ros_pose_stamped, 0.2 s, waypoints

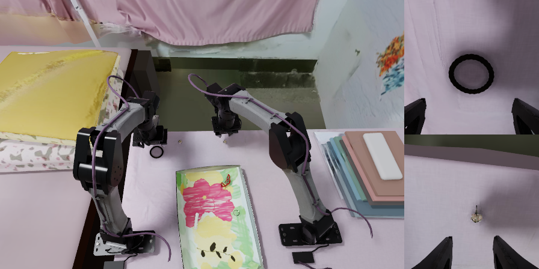R 383 -55 63, 0 1 -100, 8 -100 -1, 35. L 348 229 66, -1 0 -100, 0 -100 0, 75. Camera -107 43 912, 50 -1 -86, -4 -100 -2
right_pose: {position: {x: 0.3828, y: -0.0546, z: 0.0628}, orientation: {x: -0.999, y: -0.042, z: 0.002, w: 0.004}}
right_gripper: {position: 0.0346}
left_pose: {position: {x: 0.3481, y: 0.2293, z: 0.0657}, orientation: {x: -1.000, y: -0.001, z: 0.007, w: 0.001}}
left_gripper: {position: 0.0749}

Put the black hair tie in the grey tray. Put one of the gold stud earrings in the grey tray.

right_pose: {position: {x: 0.3798, y: -0.0575, z: 0.0607}, orientation: {x: -0.999, y: -0.042, z: 0.010, w: -0.002}}
right_gripper: {position: 0.0336}
left_pose: {position: {x: 0.3501, y: 0.2290, z: 0.0656}, orientation: {x: -1.000, y: -0.001, z: 0.004, w: 0.001}}
left_gripper: {position: 0.0760}
